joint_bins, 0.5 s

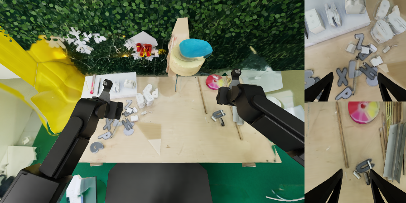R joints -15 40 41 -101 -45 -47 59, 514 -290 130, 41 -6 -91, -15 -99 -1, 46. L joints -1 -21 -18 106 19 8 -69, 477 196 132, 46 -12 -88, -25 -97 0, 77. Torso joints 118. Base. Camera 216 20 656, 48 1 -88, -1 -100 -1

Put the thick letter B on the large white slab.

done
